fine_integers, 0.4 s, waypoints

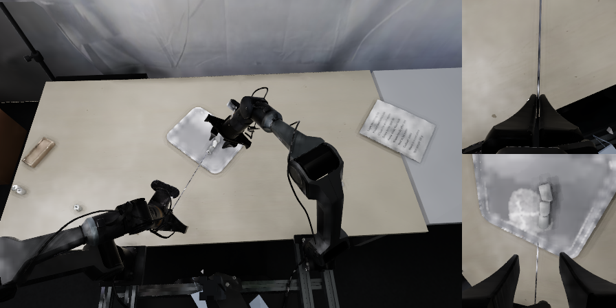R 358 -9 117, 6 47 -88, -40 -80 -45, 44. L 108 148 109, 22 -9 -97, -44 -90 -1, 2. Camera -109 -28 925, 46 -2 -89, -5 -100 0
35764,-930,11714,-25888,5553,577,4445,10840,14809,10854,29967,-7015,3719,151

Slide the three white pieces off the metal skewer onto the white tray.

35520,-941,12119,-25853,5501,609,4494,10844,14809,10855,29967,-7017,3722,0
